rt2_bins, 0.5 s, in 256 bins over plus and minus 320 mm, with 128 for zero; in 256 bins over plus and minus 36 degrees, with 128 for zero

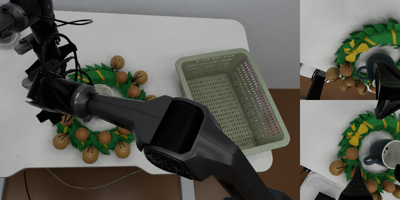R 298 108 161, 29 2 -96, 54 -83 15, 59. L 404 147 116, -21 -20 -96, 64 -77 2, 0. Camera 5 0 850, 41 -13 -90, -5 -99 12

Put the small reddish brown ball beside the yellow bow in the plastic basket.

0 122 133 117 123 128 132 105 128 128 128 128 128 128 254
